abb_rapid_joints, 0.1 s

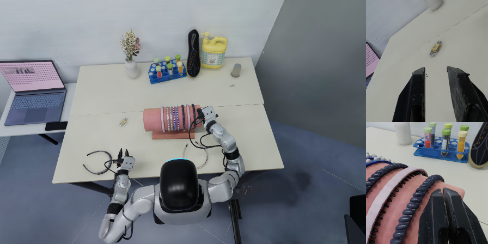R joints -38 -36 -4 -24 53 61 -5, 391 -113 206, 87 43 -23, 44 -90 0, 0. L joints 36 49 9 -31 -13 0 15, 250 275 106, 99 6 -14, -3 -82 -58, 20. Camera -100 -10 1057, 45 -2 -89, -8 -100 -2
T_ROB_R: MoveAbsJ [-38.3,-36.4,-4.0,-24.2,53.3,61.0,-4.7], vmax, fine, tool0;
T_ROB_R: g_MoveTo 0.0;
T_ROB_L: MoveAbsJ [35.9,49.0,8.9,-31.3,-12.8,-0.5,14.9], vmax, fine, tool0;
T_ROB_L: g_MoveTo 20.1;

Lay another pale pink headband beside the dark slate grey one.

T_ROB_R: MoveAbsJ [-37.4,-36.6,-3.6,-23.9,53.7,62.1,-4.8], vmax, fine, tool0;
T_ROB_L: MoveAbsJ [20.9,39.5,-4.0,-49.4,-18.8,22.0,24.2], vmax, fine, tool0;
T_ROB_L: g_MoveTo 19.3;
